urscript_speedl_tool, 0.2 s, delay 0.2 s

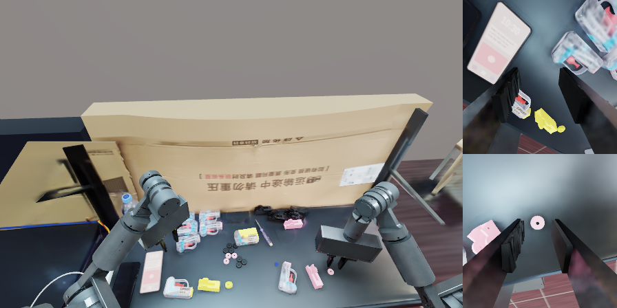R 358 757 373, 0 100 0, 97 0 -22, 29. L -206 705 417, 0 100 0, 67 -1 74, 40. Base. Camera 806, 0 61 80, 100 -1 0

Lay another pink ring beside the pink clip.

speedl(in_tool([0.001, 0.003, -0.059, 0.00, 0.00, 0.00]), a=5) # right
rq_move(179) # right
speedl(in_tool([0.000, 0.000, 0.000, 0.00, 0.00, 0.00]), a=5) # left
rq_move(151) # left
set_base([0.000, 0.000, 0.00])
